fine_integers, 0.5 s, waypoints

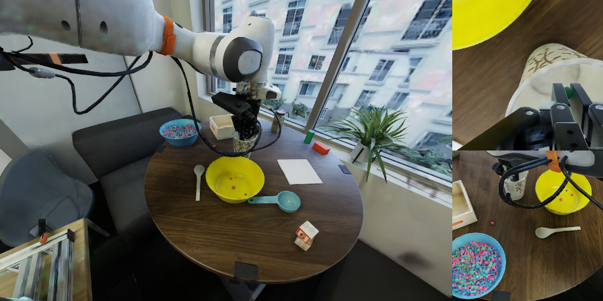R 704 52 85, 0 1 -100, -1 100 1, 10. Camera 364 -279 397, 49 62 -61, 80 -60 4
70415,5198,8536,101,-31381,-105,1002

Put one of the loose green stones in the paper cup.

70485,5139,8378,79,-31414,-30,2290
